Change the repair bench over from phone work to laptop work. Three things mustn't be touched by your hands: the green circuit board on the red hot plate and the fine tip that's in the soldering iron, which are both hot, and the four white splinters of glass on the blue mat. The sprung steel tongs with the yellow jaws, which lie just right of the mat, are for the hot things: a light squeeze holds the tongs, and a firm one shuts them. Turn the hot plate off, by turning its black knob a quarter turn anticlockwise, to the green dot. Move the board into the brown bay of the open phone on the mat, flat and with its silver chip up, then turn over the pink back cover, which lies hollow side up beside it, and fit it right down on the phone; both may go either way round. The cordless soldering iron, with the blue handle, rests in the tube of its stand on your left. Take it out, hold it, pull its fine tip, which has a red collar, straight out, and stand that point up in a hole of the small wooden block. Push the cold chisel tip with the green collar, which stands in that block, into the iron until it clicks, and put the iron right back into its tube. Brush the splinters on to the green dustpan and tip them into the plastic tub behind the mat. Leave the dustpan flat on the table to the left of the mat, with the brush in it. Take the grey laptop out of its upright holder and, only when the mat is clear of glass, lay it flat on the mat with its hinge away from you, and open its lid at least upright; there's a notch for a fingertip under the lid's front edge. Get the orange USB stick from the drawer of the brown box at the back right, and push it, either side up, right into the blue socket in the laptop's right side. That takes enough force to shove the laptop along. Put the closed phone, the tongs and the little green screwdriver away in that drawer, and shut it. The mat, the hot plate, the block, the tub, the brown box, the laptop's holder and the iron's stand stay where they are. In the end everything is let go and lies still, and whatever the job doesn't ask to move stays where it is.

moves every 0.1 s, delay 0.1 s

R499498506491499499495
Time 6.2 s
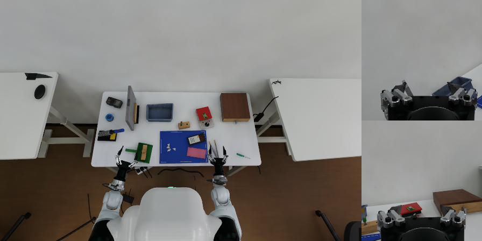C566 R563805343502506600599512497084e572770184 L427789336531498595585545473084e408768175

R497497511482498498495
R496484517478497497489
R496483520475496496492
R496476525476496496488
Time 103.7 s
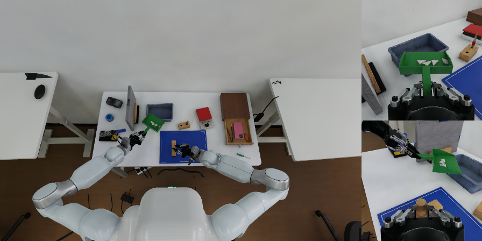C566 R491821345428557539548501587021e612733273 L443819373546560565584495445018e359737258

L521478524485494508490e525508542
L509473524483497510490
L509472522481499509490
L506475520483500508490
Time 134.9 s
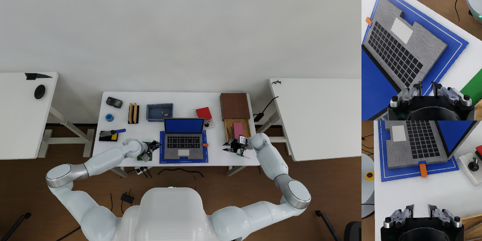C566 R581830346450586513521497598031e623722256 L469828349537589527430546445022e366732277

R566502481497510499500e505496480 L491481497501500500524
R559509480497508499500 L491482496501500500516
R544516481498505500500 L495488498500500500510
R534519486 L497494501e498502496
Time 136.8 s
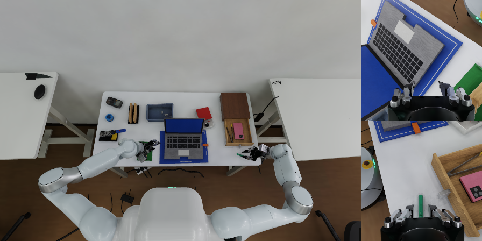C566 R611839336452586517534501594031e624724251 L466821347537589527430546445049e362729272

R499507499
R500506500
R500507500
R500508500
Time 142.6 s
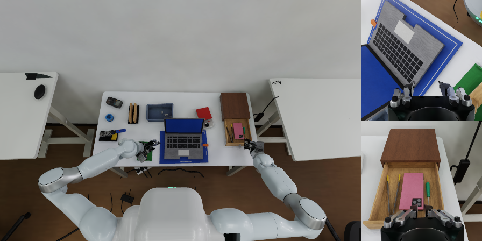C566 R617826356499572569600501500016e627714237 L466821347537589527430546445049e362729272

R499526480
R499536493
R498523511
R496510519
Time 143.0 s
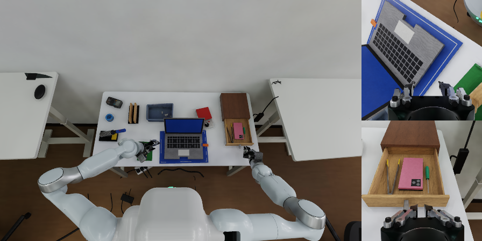C566 R618836349500570571600500501016e627714237 L466821347537589527430546445049e362729272

R497499536
R498497549
R496495562
R496495568
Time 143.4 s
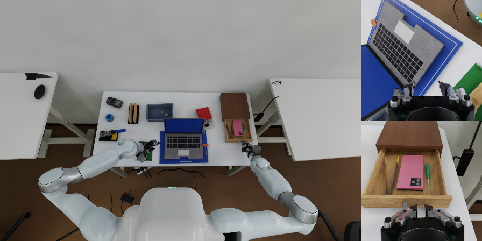C566 R618838361500572570600500501016e625723243 L466821347537589527430546445049e362729272

R495494571
R494493571
R494493564e478533537
R493493556e477528534
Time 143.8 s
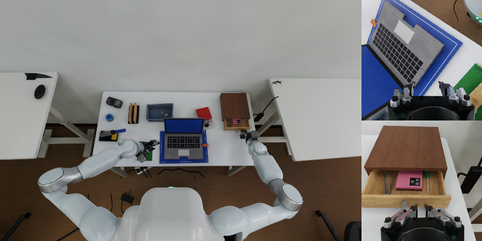C566 R618838384500572570600499501016e619735255 L466821347537589527430546445049e362729272

R493496537
R493497522
R496497515
R498497514
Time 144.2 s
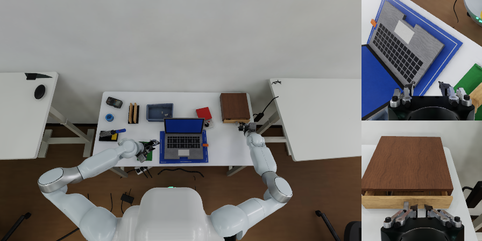C566 R617838396499571571600500501016e613742263 L466821347537589527430546445049e362729272

R498497510
R497497506
R498498503
R498498503
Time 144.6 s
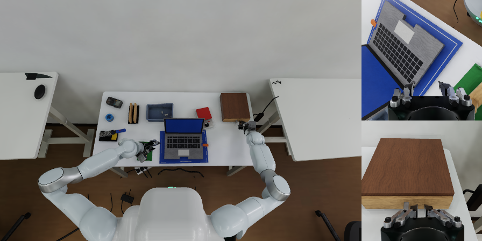C566 R617838398499571571600500501016e612742265 L466821347537589527430546445049e362729272

R498498503
R498498503
R498498503
R498498503
R498498503
R498498502
R498498502
R498498502
R498498502
R498498501
R499499501
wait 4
R500492490
R500484480
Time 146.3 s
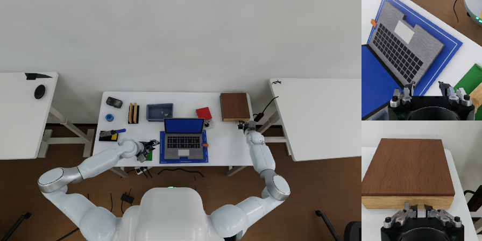C566 R616837399499570571600501501016e613742264 L466821347537589527430546445049e362729272

R505481469499501500510
R511484463498501499510
R510485465497500498521
R509486468498500498515
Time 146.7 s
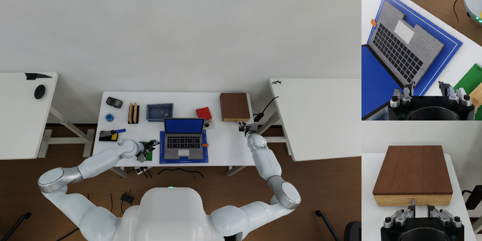C566 R614828391498569572600502501026e619735256 L466821347537589527430546445049e362729272

R508487472498501499520
R508490473498501499513
R508496481498501498509
R508503488
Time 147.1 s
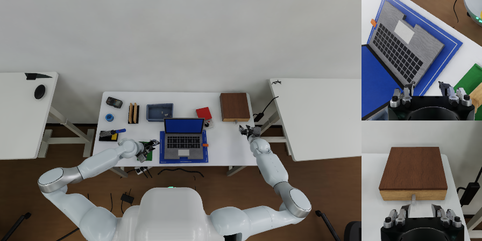C566 R615821383498569572600502501047e623728249 L466821347537589527430546445049e362729272

R505505493
R504505494
R504505494
R505505494
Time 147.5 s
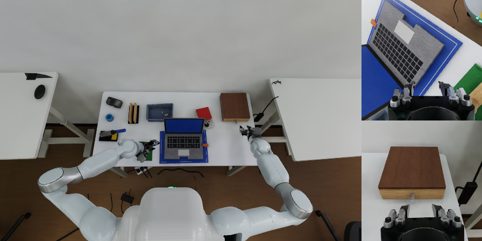C566 R616821382499570572600501500050e623727248 L466821347537589527430546445049e362729272

R504505495
R502503497
R501502498
hold
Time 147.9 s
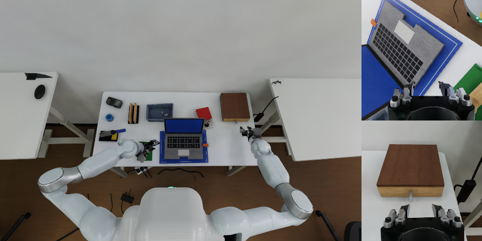C566 R616822381500570571600501500050e624727247 L466821347537589527430546445049e362729272

hold
hold
hold
hold
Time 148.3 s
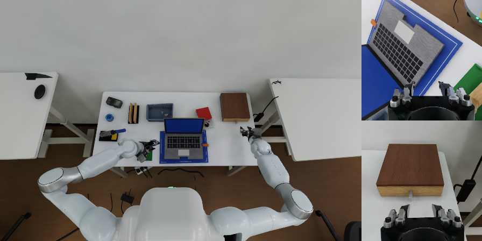C566 R617822380500570571600500500050e624727247 L466821347537589527430546445049e362729272

hold
hold
hold
hold
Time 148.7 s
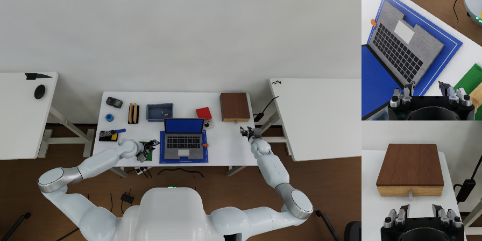C566 R617822380500570571600500500050e624727247 L466821347537589527430546445049e362729272

hold
hold
hold
hold
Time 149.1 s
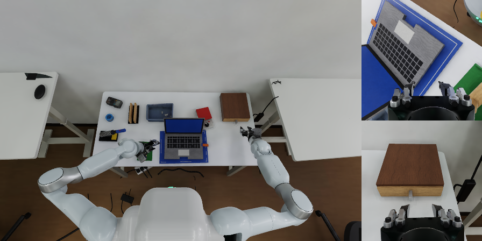C566 R617822380500570571600500500050e624727247 L466821347537589527430546445049e362729272

done
